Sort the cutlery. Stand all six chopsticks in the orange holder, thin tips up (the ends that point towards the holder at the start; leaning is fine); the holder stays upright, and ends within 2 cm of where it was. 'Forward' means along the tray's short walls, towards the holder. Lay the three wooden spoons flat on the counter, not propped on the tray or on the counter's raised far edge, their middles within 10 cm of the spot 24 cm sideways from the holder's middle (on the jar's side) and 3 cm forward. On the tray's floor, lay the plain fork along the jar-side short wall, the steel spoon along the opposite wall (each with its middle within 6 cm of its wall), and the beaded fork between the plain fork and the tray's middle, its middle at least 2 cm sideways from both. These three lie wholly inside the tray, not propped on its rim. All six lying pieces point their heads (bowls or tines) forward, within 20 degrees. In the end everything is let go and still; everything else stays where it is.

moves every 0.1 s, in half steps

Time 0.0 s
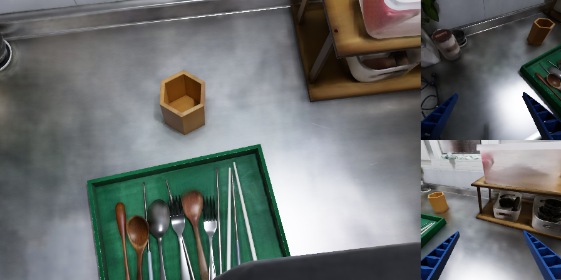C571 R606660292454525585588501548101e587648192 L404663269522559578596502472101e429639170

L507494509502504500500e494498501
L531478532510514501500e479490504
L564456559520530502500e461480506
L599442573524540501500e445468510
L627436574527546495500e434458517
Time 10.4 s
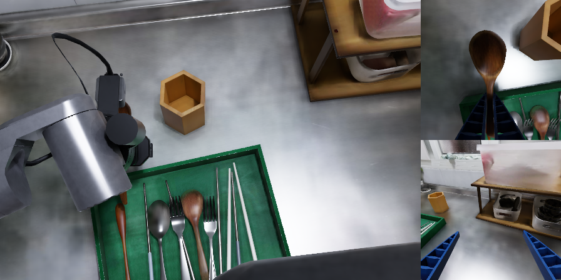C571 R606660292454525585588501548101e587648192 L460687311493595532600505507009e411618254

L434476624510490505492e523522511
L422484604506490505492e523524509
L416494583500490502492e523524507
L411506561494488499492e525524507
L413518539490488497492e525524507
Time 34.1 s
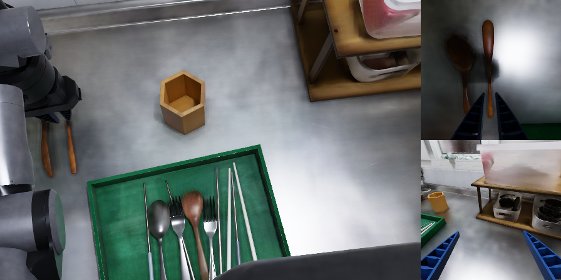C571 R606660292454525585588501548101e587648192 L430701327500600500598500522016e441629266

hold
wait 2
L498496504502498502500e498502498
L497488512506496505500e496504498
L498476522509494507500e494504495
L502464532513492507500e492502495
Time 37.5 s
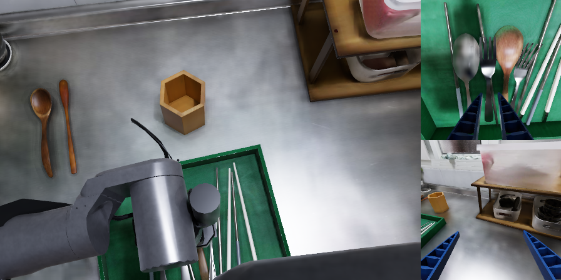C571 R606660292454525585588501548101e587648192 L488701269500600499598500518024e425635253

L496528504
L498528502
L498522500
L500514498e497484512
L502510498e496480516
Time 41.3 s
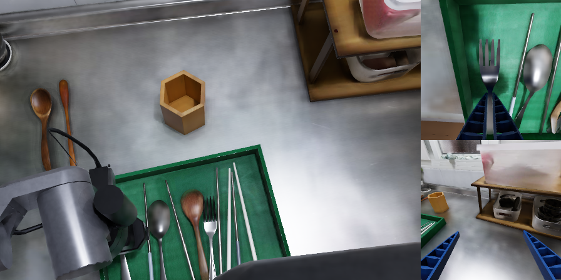C571 R606660292454525585588501548101e587648192 L462703268500600500598500522007e403618243

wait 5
L500510500
L500522500
L500524496
L501518494
L502514496
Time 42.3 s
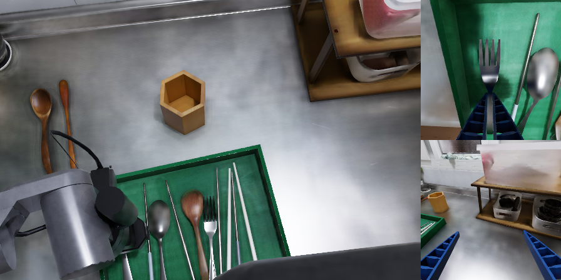C571 R606660292454525585588501548101e587648192 L461707268500600500598500522007e404620242

L502510496498500500517
L500506496500500500517
L500502496500500500512
L500500496
hold
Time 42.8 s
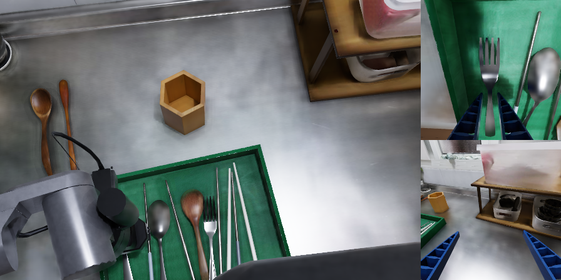C571 R606660292454525585588501548101e587648192 L462708268500600500598500522022e404620242

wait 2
L500488498
L500476498
L500470502
L500470504
L500470504
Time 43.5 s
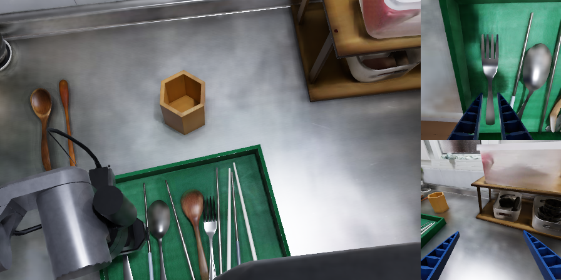C571 R606660292454525585588501548101e587648192 L462702267500600500598500522022e403618243

L500470504
L500480502
L500492502
hold
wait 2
L515500506e511504513
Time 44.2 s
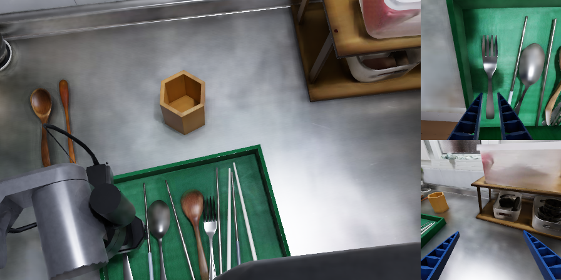C571 R606660292454525585588501548101e587648192 L462699268500600500597500522022e404617245

L559502513500498498500e537516544
L609504516502500496500e572526578
L635502515506504499500e600522596
L632500510508508503500e614510595
L606500504510510505500e606498576
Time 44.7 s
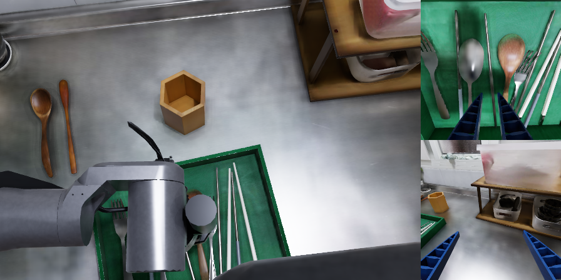C571 R606660292454525585588501548101e587648192 L487699271501600503597499523022e422621262

L562500501508506505500e571492546
L522500498504504502500e530496517
hold
hold
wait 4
L502512496
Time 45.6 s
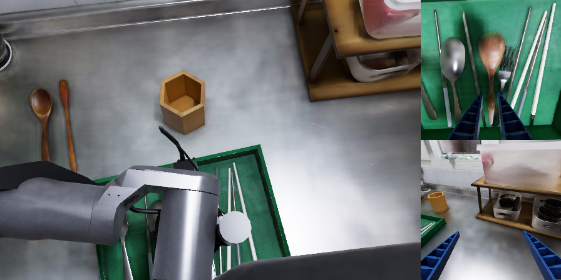C571 R606660292454525585588501548101e587648192 L495699271499600507598500520022e431620267

L503524492
L503518492498498500500
L500518496
L502526500
L500532498
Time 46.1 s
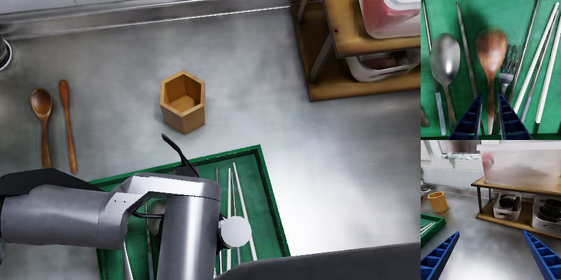C571 R606660292454525585588501548101e587648192 L496705270499600507598500521022e432623266

L500522498
L500514498
L500510500
L500506500500500500477
L500502500500500500477
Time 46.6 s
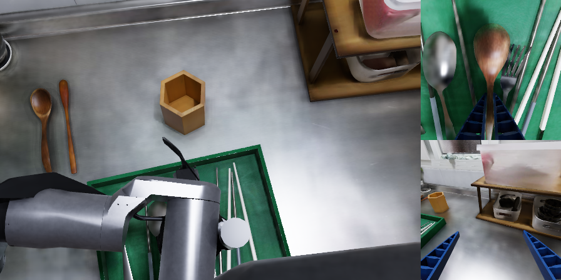C571 R606660292454525585588501548101e587648192 L496708270499600507598500521009e432624266

L500502500500500500491
L500502500500500500492
L500502500500500500492
L500502500500500500492
L500490500
L500478500
L500468504
L499468508
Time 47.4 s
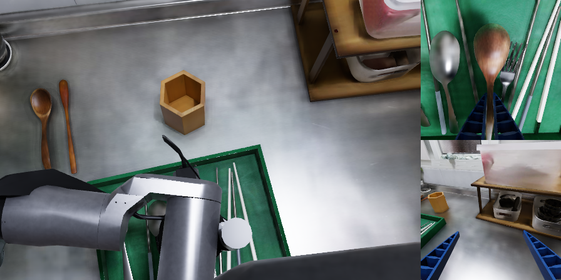C571 R606660292454525585588501548101e587648192 L496704270498600506598500521009e431622266

L499468508
L499470506
L492474503
L484476502
L482476500
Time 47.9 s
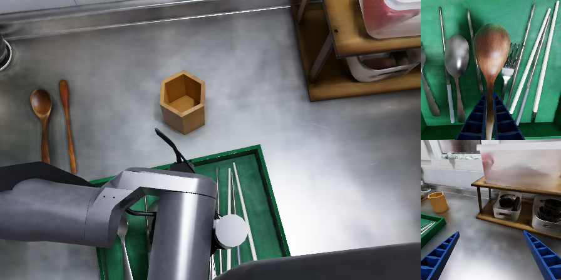C571 R606660292454525585588501548101e587648192 L494697269499600506598500521009e429619267

L482474500
L482474500
L482476502
L482476500e484470502
L482478500e485470504
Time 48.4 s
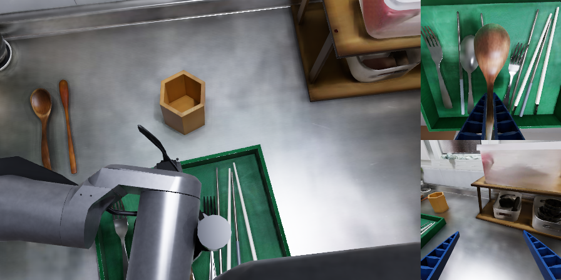C571 R606660292454525585588501548101e587648192 L489692269499600506598500521009e425614267

L490488501
L496496502
hold
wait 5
L499500506e502500502
L498502520e502500502
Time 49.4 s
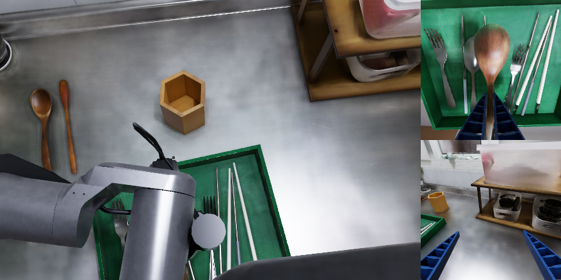C571 R606660292454525585588501548101e587648192 L488691270499600506598500521009e423612267

L491506541502500504492e502500500
L483510561e502500500
L478512574500498504492e498498500
L469512585e498498500
L459510594500496504492e496498498
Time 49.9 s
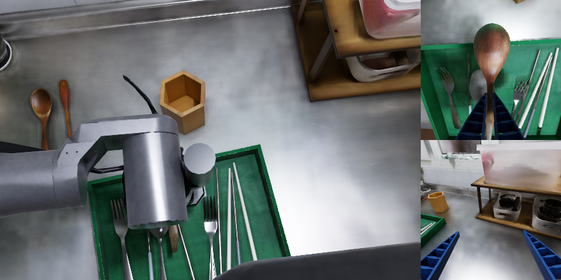C571 R606660292454525585588501548101e587648192 L482693288495600507598503520009e423611267

L449510599e496498498
L441508598e496498498
L431506597498494500492e494498497
L423504592498492500492e496498498
L421502582500494498492e494498497
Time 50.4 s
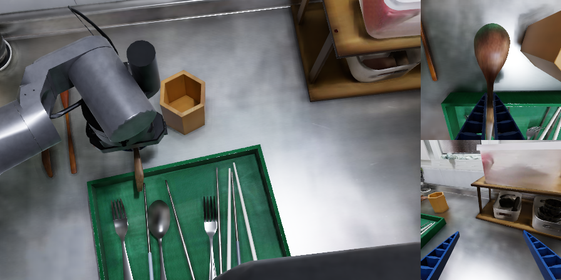C571 R606660292454525585588501548101e587648192 L465695313495600506598504521009e422611267

L418502571500494496492e494498495
L415500561500494496492e494498497
L420500550500494496492e496500498
L429500539500494498492e498500500
L441500528e500500500
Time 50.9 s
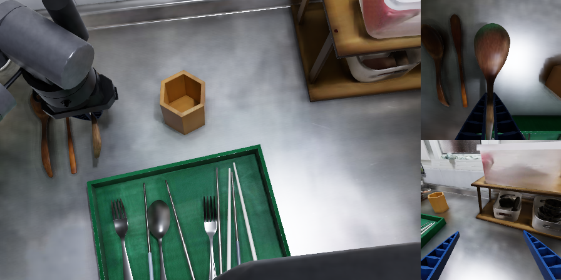C571 R606660292454525585588501548101e587648192 L446695326497600506597502524009e421610266

L458500519500498498492e498500500
L477502512e498500500
L492502503e498500500
hold
hold
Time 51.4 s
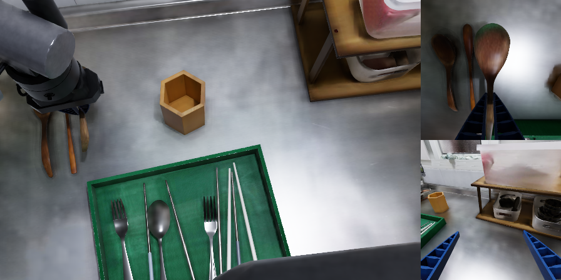C571 R606660292454525585588501548101e587648192 L440695329498600506597501524009e421610266

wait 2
L500512500
L500524500
L500532496
L500534496
L500528496
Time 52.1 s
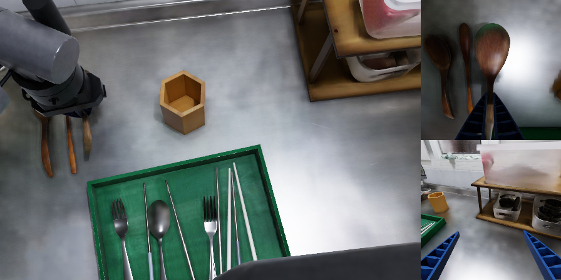C571 R606660292454525585588501548101e587648192 L441700329498600507597500525009e423613266

L500528496
L500530498
L500534496
L500532496
L498528496
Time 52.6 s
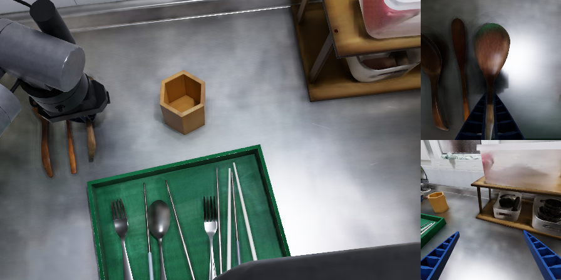C571 R606660292454525585588501548101e587648192 L440707329498600507597500525009e425616266

L500520496
L500516496
L500510498500500500515
L500506498500500500515
L500504498500500500510
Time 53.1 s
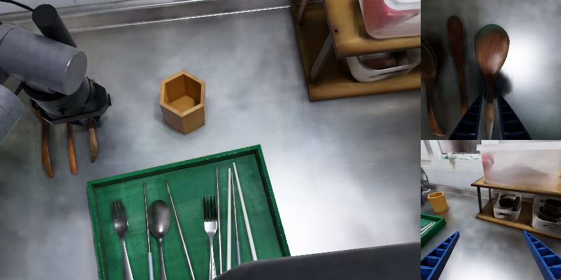C571 R606660292454525585588501548101e587648192 L441709329498600507597500525021e426617266

L500504496
L500504496
L496502498
L496490498
L496478498
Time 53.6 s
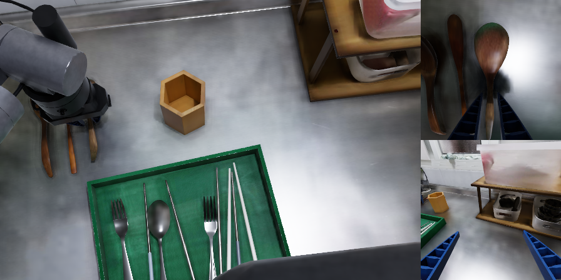C571 R606660292454525585588501548101e587648192 L441708329498600507597500525022e425616266

L498472500
L500470502
L500470502
L500480502
L500480500
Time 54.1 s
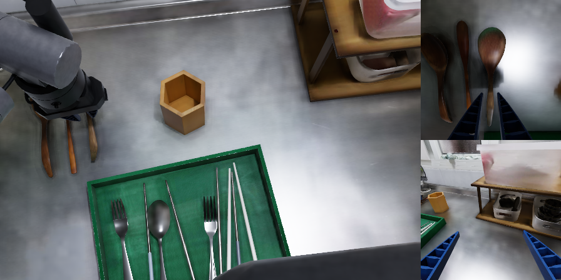C571 R606660292454525585588501548101e587648192 L440702329498600507597500524022e423613266

L500474498
L500468502
L500470502
L500470502
L500480500
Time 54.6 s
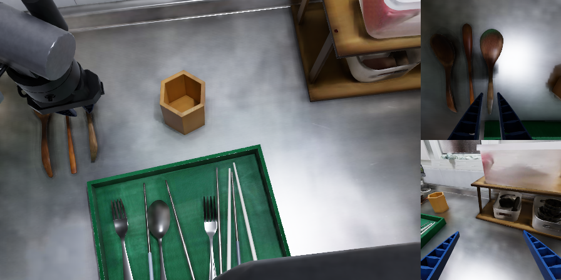C571 R606660292454525585588501548101e587648192 L440695329498600507597500524022e421610266

L500490500
hold
hold
hold
L508500499e504500502
L529502495e510502505
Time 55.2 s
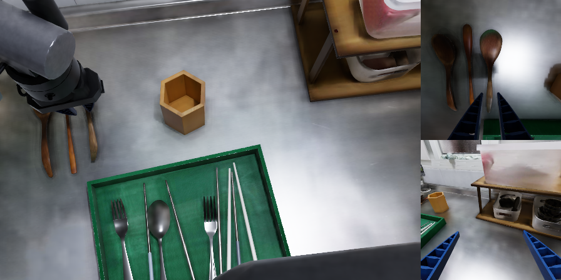C571 R606660292454525585588501548101e587648192 L442694329498600507597500525022e421610266

L560506488496500498500e519506510
L589508482496502498500e529508515
L612506472496504498500e534508518
L627506460496506498500e540508518
L634506450496506500500e546510521
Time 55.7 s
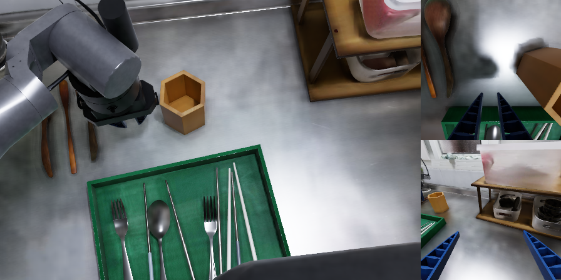C571 R606660292454525585588501548101e587648192 L468695322500600504597499525022e429612270

L638504437496506500500e550510520
L637502425496506500500e552508520
L628500415496508500500e552506518
L617498408498508500500e553506516
L603496405498506502500e553504512
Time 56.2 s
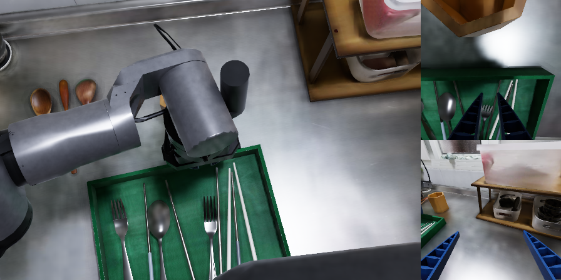C571 R606660292454525585588501548101e587648192 L501695301501600501597499523022e441613274

L589496405498506502500e551504510
L574496412500506502500e546504507
L557498420500506502500e540502506
L544498432e532500503
L528498451e524500503
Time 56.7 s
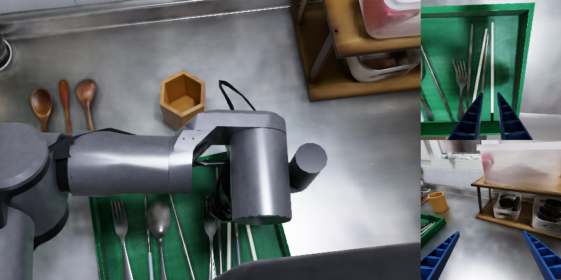C571 R606660292454525585588501548101e587648192 L517694280500600500598500521022e452614276

L515498470e514500502
L505500489e506502501
hold
hold
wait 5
L500512498500502500495
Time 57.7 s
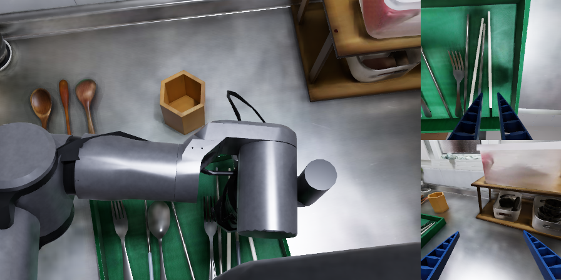C571 R606660292454525585588501548101e587648192 L518694278500600500598500520021e453614276

L500524496500502500495
L501530494
L501530494
L501530494
L501528494
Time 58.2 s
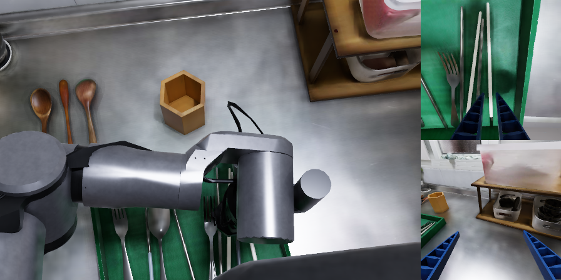C571 R606660292454525585588501548101e587648192 L519701277500600500598500519018e454618274

L500518496
L500518498
L500524500
L498530498
L500522498
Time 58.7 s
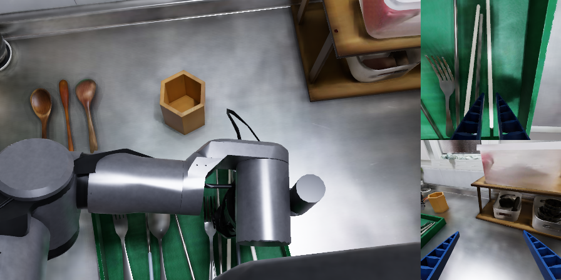C571 R606660292454525585588501548101e587648192 L518707277500600500598500519018e455621273

L500514498
L502510500
L500506500500498500483
L500502500500498500483
L500500498500500500495
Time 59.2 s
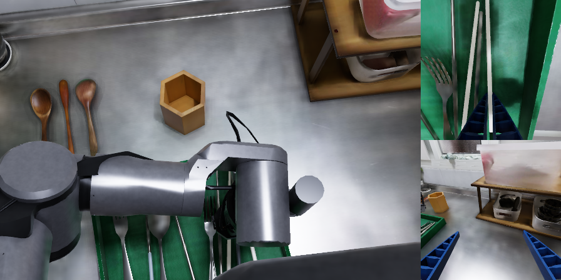C571 R606660292454525585588501548101e587648192 L518709277500600500598500520006e455621273

L500500498500500500495
L500500500500500500495
L500488500
L500476500
L502468504
L500468504e497474512
L500470504e497472512
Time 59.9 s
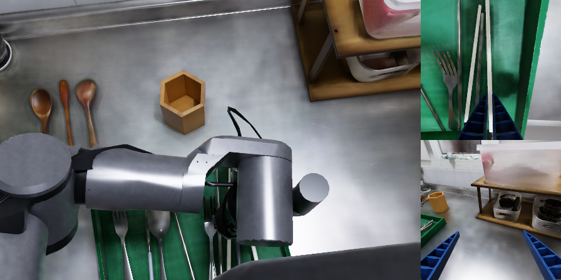C571 R606660292454525585588501548101e587648192 L519703276500600500598500519006e454618274

L499480506
L500480504
L500472502
L500468504
L500468504
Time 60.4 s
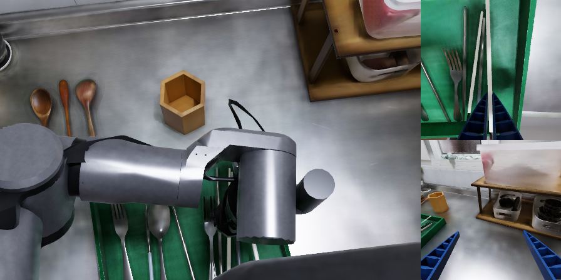C571 R606660292454525585588501548101e587648192 L518697276499600500598501519006e454615276

L500468504
L502478504
L502490504
L500496502
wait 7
L501498512502500496495e492500499
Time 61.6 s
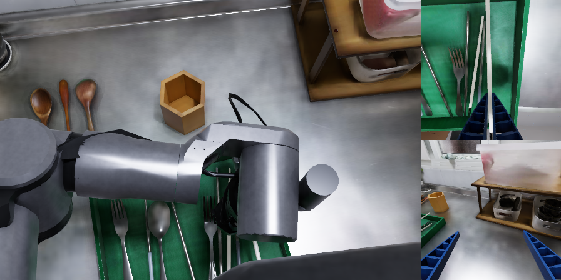C571 R606660292454525585588501548101e587648192 L519693277500600500598500520006e452612276

L505492547511504487495e474500497
L508482593523510476495e452500495
L500468633535512472495e433498489
L480448663547514473495e420496481
L456428678557518478495e412494474
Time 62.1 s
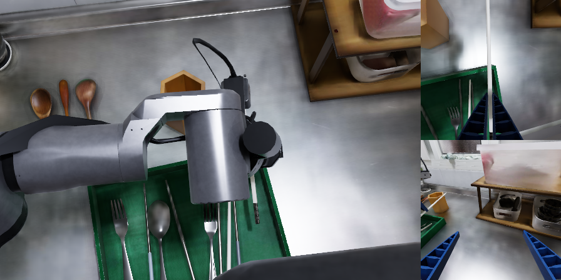C571 R606660292454525585588501548101e587648192 L517683310523593530597475502006e438611273

L432410682564518487495e409492468
L411398667567518497495e414488462
L402394642564518505495e420486459
L405402610557514512495e434486461
L421422576543510515495e453488469
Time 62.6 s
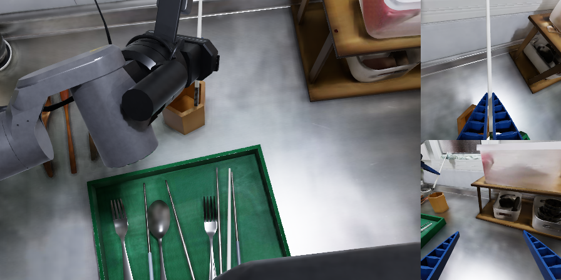C571 R606660292454525585588501548101e587648192 L495657347530564571595486473006e418608265

L454452537525506509495e472492481
L482482514510502503495e489498491
hold
hold
L502504498
L502504498
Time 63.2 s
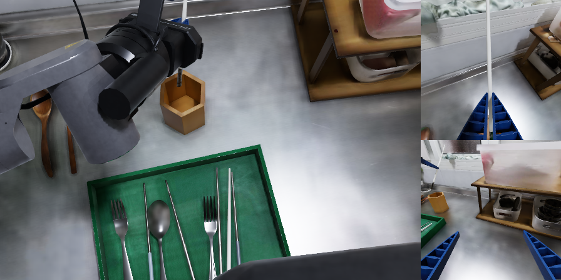C571 R606660292454525585588501548101e587648192 L491652351529559575595490470006e415607262

hold
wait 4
L498510496504500498495
L497520490510498497495
L496530483511498495495
L498530482509500495495
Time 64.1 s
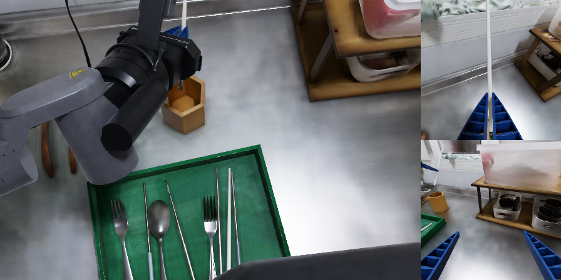C571 R606660292454525585588501548101e587648192 L490656349530553580595491470006e413613259

L496526485506498497495
L497524488508498497495
L498526486511500495495
L498530484509500495495
L496528483508498497495
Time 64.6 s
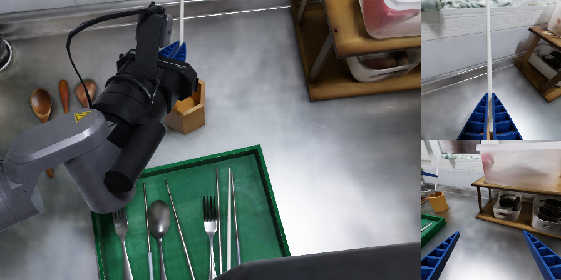C571 R606660292454525585588501548101e587648192 L489662346531544584595491470006e412622252

L498526486508498497495
L498528486509498495495
L496528485509498495495
L496530485508498497495
L496528485508498497495
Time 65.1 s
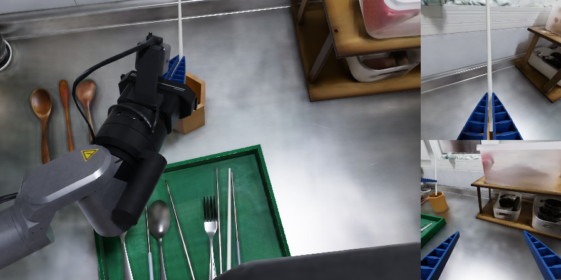C571 R606660292454525585588501548101e587648192 L489668343531535589595491470006e413632244

L496530485509498495495
L495522491504498496495
L497524494
L498522498
L498530496
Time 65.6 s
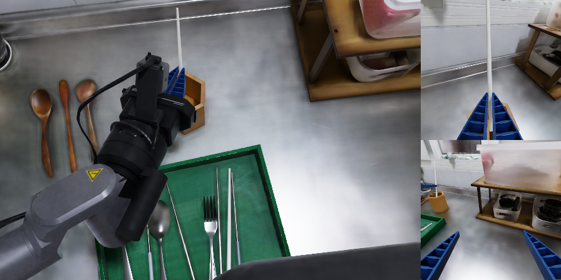C571 R606660292454525585588501548101e587648192 L488675341531531590595491470006e415638238

L498530498
L498526498
L498522498
L500512498500500500516
L500502500500500500516
